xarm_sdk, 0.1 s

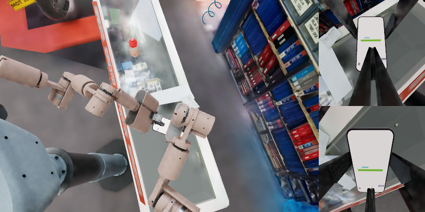R 503 -121 79, 0 0 -100, -82 -58 0, 75. L 464 -70 103, 32 -47 -82, -81 -58 1, 0. Camera 373 -194 993, 14 21 -97, 83 -55 0
right.set_servo_cartesian([502.6, -121.0, 79.4, 179.8, -0.1, -54.9])
right.set_gripper_position(775)
left.set_servo_cartesian([464.2, -69.5, 103.2, 179.1, -34.8, -53.8])
left.set_gripper_position(0)

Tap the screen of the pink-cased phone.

right.set_servo_cartesian([502.7, -121.0, 79.8, 180.0, -0.1, -54.9])
right.set_gripper_position(656)
left.set_servo_cartesian([465.0, -67.4, 89.3, 179.4, -34.6, -54.2])
